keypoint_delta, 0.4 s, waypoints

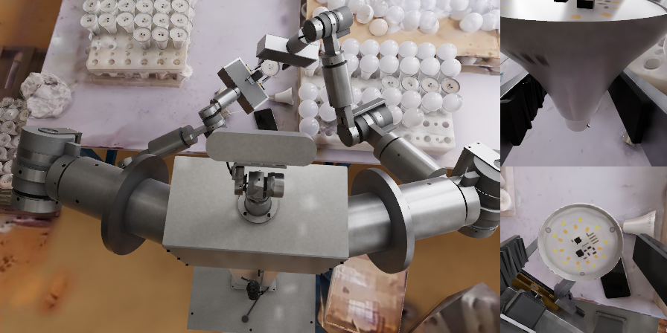R 71 1094 768, -29 91 29, 95 31 -2, 78. L 52 1152 783, 60 34 72, 60 40 -69, 42. Camera 1370, 0 94 35, 100 0 0

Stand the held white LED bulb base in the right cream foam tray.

R493518501502500504502500504 L500500500475484529525517471
